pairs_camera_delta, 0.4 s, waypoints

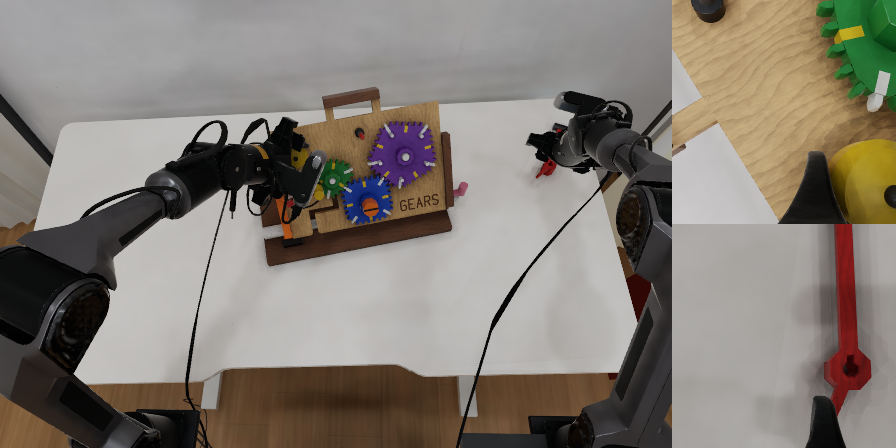R 435 -130 900, 22 3 98, 91 35 -21, 42. L -70 -108 787, 37 -17 91, -39 87 31, 57. Camera 873, -6 -41 -91

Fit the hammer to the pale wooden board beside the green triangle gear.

R: position x=+0 y=+0 z=+0 rotation rx=+0.0 ry=+0.0 rz=+0.0 grip=-1 | L: position x=+1 y=-6 z=-3 rotation rx=+1.4 ry=+0.4 rz=-0.5 grip=+1
